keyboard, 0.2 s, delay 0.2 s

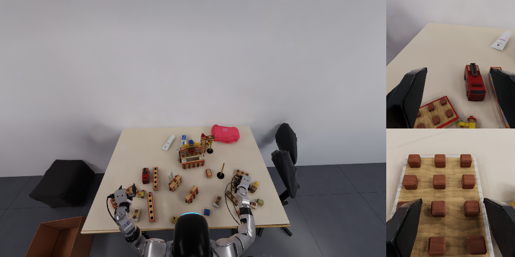R 341 973 455, 36 50 79, 91 1 -42, 59. L -354 818 351, -19 16 97, 98 -2 20, 62. Camera 1004, 0 72 70, 100 -1 0

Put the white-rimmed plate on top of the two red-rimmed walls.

R> d1
